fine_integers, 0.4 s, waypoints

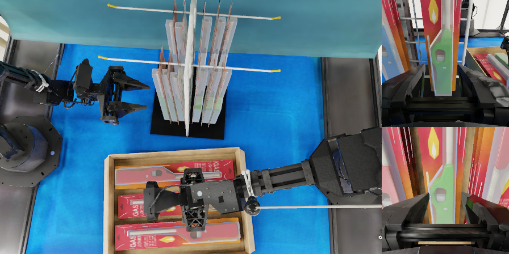R -111 -29 57, 0 0 -100, 99 11 0, 49. L 143 121 156, -1 -100 1, -100 1 1, 50. Camera -141 -16 916, 27 1 -96, 6 -100 1
-11145,-2882,5671,-20929,-23394,0,4942,14335,12149,15578,12007,-12021,11944,4958

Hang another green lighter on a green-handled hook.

-11190,-3474,3874,-20922,-23572,123,5020,14334,12141,15568,12010,-12033,11930,4978
